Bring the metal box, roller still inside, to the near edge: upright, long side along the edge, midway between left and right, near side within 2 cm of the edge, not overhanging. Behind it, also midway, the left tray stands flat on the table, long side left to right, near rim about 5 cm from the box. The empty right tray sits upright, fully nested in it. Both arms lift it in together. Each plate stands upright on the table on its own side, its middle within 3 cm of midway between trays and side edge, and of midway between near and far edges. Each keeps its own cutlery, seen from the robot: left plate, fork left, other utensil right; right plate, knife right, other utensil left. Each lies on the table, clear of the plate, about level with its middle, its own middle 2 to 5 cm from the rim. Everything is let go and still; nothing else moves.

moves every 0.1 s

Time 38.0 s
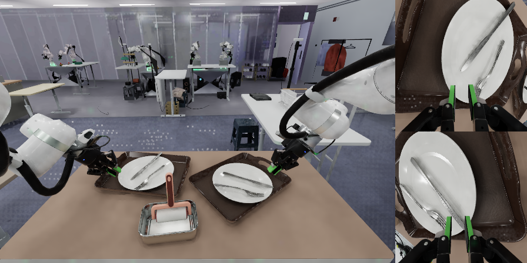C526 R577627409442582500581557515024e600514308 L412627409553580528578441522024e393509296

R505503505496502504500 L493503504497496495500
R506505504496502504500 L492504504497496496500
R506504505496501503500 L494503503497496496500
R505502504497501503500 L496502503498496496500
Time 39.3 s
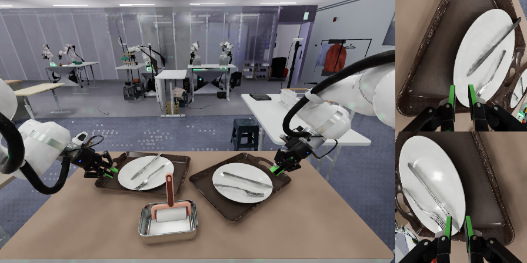C526 R581630411436576495576565505024e599519317 L408630411557577528569436534024e396510302

R492514500 L505513503
R490520501 L509517505
R489520500 L511517506
R489515500 L510514507
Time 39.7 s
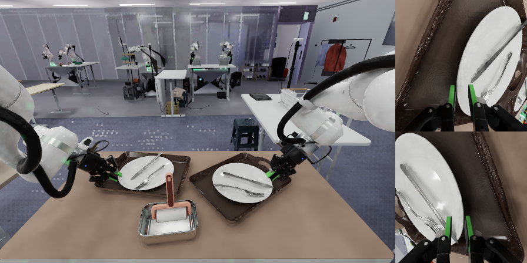C526 R576637411436576495576565505024e597520319 L411637413558577527569436534024e399512308

R490510500 L508509506
R491509501 L507508504
R493508501 L506506503
R495507500 L505506503
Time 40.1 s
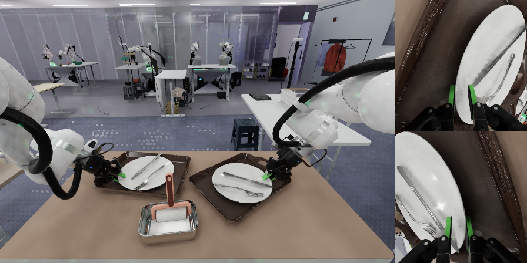C526 R573640411436576495576564505024e596521321 L414640414558577528569436534024e401513311

R497505500 L503504503
R498503500 L502502502
R499502501501500499488 L501500501501500500488
R499501501501500499488 L501500500501500500488
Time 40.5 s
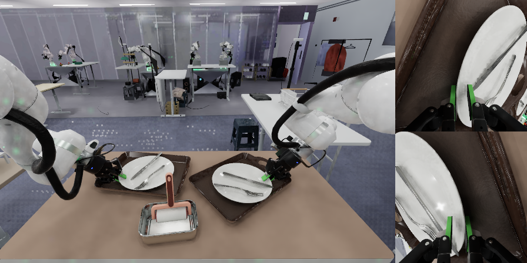C526 R573641411436577495576564506019e596521321 L414641415558577528569436533018e402514312

R499499500500500500479 L501498500500500500479
R499497499500500500483 L501497500500500500484
R500496500499500503483 L501495500501500498484
R500495500499500505484 L501494500502500495484
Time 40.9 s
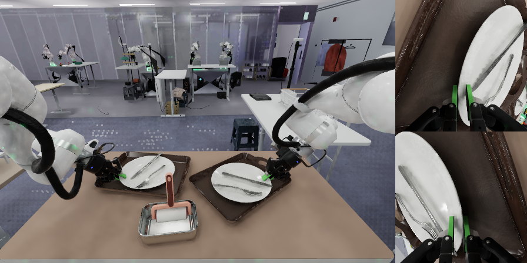C526 R572640411435576495576565506016e596521320 L415640415558576528569435533016e402513311

R500492500499500511490 L500491499505500490490
R500490501499500515485 L500488500507500486486
R500487502499500518487 L500487500508500484487
R500486503499500518489 L500486501508500483490
